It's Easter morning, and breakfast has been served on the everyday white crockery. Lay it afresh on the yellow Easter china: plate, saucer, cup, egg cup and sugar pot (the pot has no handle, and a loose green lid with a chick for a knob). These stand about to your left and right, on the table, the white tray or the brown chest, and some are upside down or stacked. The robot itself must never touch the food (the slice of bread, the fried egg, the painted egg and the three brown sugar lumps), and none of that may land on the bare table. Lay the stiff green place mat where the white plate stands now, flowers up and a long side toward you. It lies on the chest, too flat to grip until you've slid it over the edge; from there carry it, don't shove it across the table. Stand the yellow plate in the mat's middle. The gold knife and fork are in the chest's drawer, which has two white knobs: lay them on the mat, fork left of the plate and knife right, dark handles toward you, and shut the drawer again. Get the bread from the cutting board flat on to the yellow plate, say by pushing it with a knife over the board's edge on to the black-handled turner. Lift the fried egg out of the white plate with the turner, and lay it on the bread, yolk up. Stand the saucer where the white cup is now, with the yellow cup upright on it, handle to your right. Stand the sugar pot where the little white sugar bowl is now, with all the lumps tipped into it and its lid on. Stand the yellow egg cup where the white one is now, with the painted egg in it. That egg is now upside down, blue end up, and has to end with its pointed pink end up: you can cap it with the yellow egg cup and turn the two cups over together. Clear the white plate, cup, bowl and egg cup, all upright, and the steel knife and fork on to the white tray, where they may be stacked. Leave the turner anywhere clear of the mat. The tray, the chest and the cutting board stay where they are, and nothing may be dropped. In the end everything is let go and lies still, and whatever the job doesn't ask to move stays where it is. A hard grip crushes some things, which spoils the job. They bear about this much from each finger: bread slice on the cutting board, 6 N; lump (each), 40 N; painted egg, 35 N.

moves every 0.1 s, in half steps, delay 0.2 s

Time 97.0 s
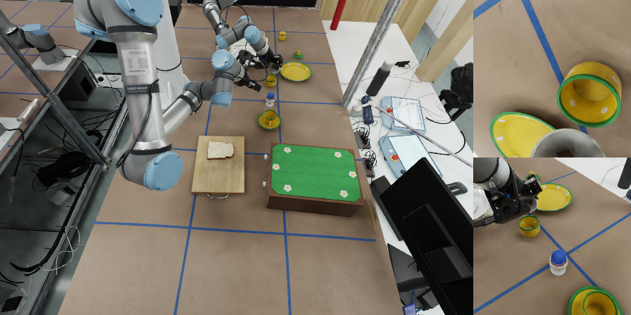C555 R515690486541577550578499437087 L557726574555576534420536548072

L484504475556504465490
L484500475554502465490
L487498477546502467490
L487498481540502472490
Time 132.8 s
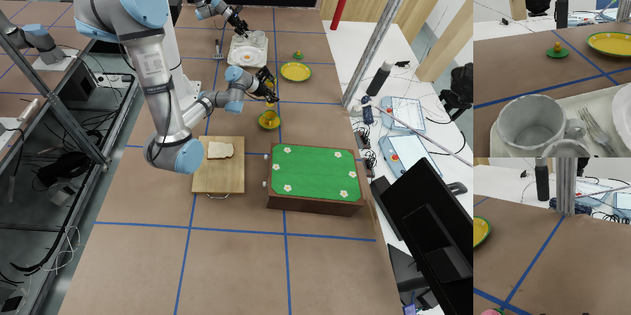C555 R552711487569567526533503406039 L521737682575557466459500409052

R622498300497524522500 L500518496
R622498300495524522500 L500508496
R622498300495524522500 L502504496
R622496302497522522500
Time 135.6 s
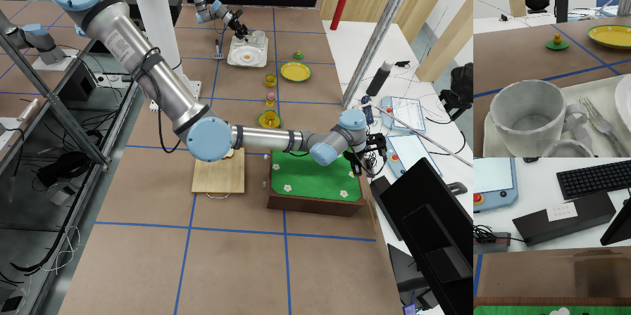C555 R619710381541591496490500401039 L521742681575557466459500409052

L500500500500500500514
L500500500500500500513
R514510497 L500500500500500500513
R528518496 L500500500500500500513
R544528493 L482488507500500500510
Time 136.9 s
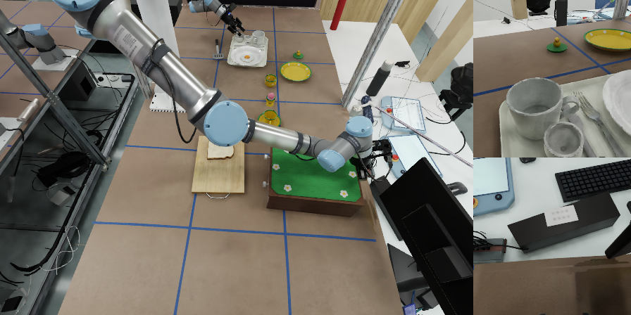C555 R626716379541591496489501401039 L507732687575557466459500409065

R502504506 L490490505
R500504506 L496496502
R498504504
R498504502
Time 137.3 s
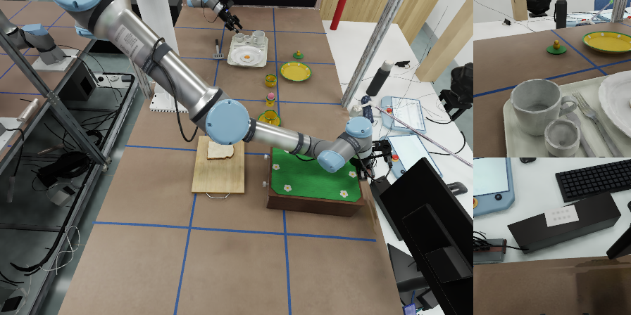C555 R627717379541591496489501401039 L505730688575557466459500409065

R498504502
R498504502
R486504503 L510486495502500504480
R474504504 L519474491504500508480
R460502504 L557464475509500517480
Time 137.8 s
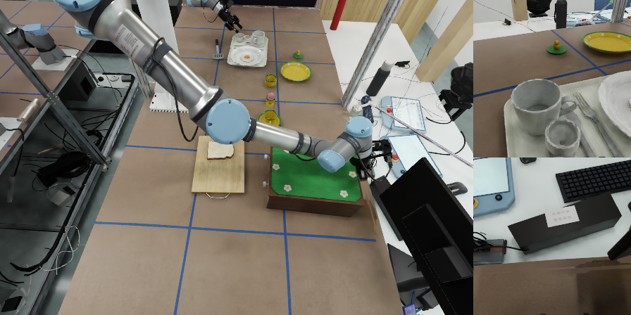C555 R627717380541591496489501401040 L505730688575557466459500409065

R450504501 L592460458514502525490
R444502499 L633466440518504535495
R440502502 L666474422518504541500
R438502502 L687480415521504545500
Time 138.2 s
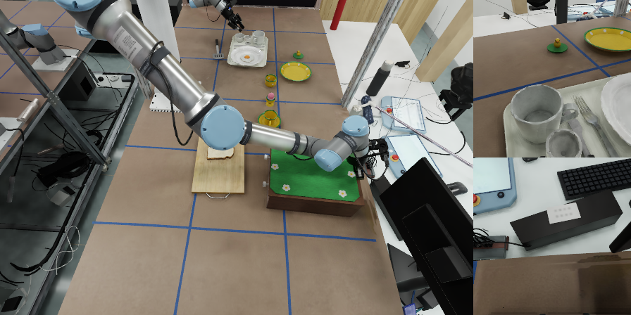C555 R623717381541591496489501401039 L512726685570565469459501409045

R438502502 L701482412521504547500
R438502502 L707482409521504549500
R438502500 L709484409521504549500
R448476499 L709484407521504551500
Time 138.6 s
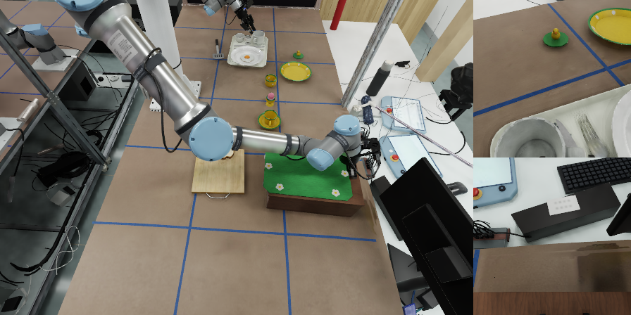C555 R616717382541591496489501401039 L534726675556579475457502410045

R460448496 L707486409523504551500
R428432500482494497500 L707488407523504551500
R394422502468490494500 L707488405523506549500
R350432503449484489500 L707490405523506549500
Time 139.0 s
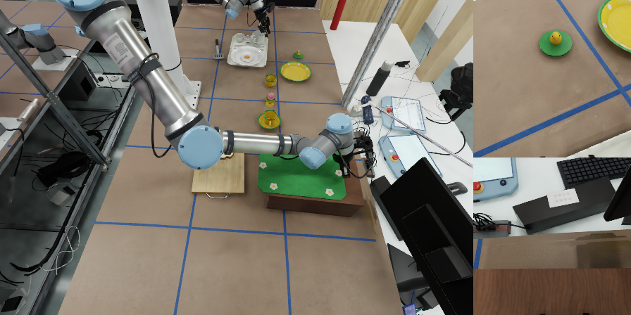C555 R610714383541591496490501401039 L559726664537591483455501411045

R312450509435480488500 L707490403523506549500
R288460513427478486495 L695492408521504547500
R276466513423476485495 L683492413521504545500
R270468514421476485495 L648492429516502537500
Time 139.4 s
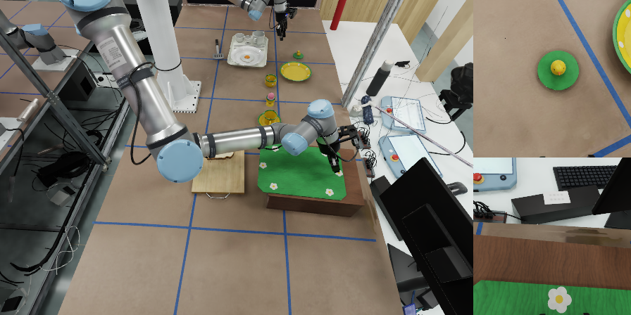C555 R592707384546587480496479402039 L584726653517598492453501412045

R271468516421476483490 L615492443514502529500
R271466516421474483500 L576492461507502520500
R271466518421474483500 L545494477505502512500
R273468520417472483500 L525494486502500506500
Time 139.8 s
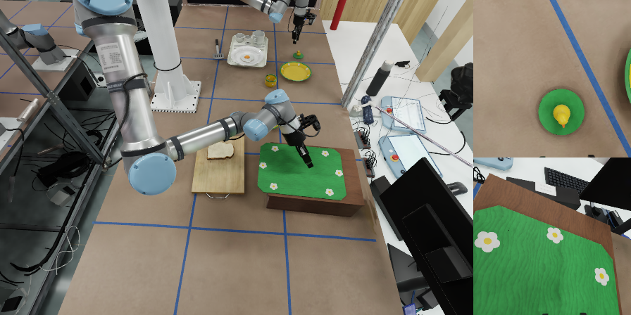C555 R565705386554573458502449414034 L601726645502600499452500412045

R273472524415472481504 L514496493
R288498541405468480505 L508496498
R303524556394464476505 L506496498
R342554564390462477505 L504496500
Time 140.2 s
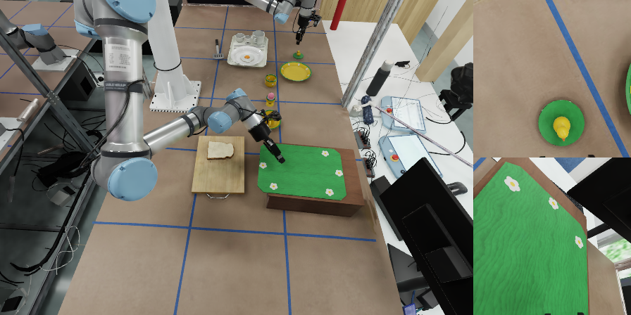C555 R537703388563551442506422438029 L603726644500600500452500412045

R376576566392460476500 L502498500
R419576555409464481500
R450572543427470484500
R474550530451478491500
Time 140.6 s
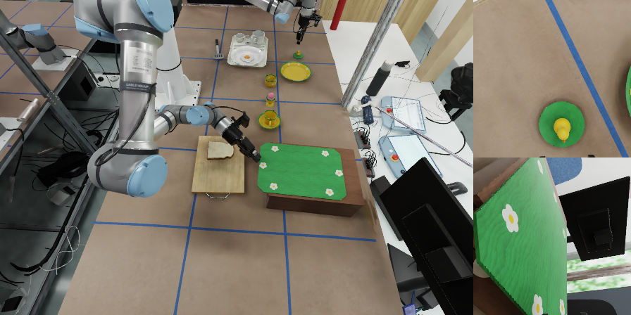C555 R518711394575516436503402479035 L604725644500600500452500412045

R487532517472486494500
R494516508486492497500
R498506504494498498500
hold
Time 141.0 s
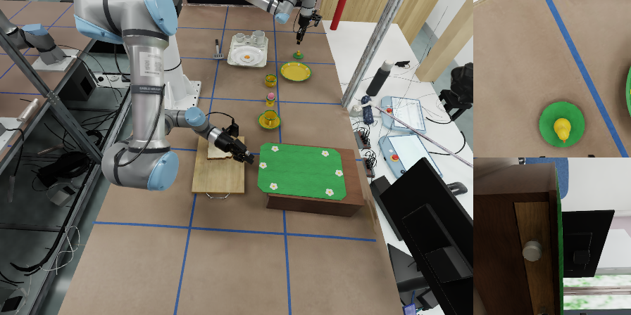C555 R515717398581501441500400498035 L604725644500600500452500412045

hold
hold
hold
hold
